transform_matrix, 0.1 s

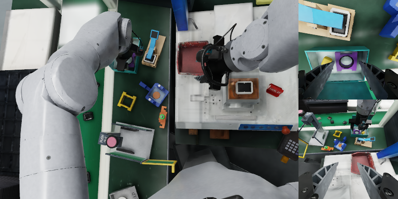R 308 -97 155, 24 52 -82, 91 -42 0, 48. L 488 127 -7, 5 12 -99, -89 46 1, 64. Camera 136 -40 829, 20 15 -97, -31 -93 -21
right matrix: 0.345 0.906 0.244 0.308 0.742 -0.423 0.520 -0.097 0.574 0.002 -0.819 0.155; gripper: 0.048
left matrix: -0.455 -0.889 0.054 0.488 -0.880 0.458 0.122 0.127 -0.134 0.008 -0.991 -0.007; gripper: 0.064

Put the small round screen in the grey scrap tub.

right matrix: 0.345 0.906 0.245 0.308 0.742 -0.423 0.520 -0.097 0.575 0.002 -0.818 0.155; gripper: 0.049
left matrix: -0.345 -0.937 0.055 0.474 -0.930 0.350 0.114 0.122 -0.126 -0.012 -0.992 0.020; gripper: 0.054
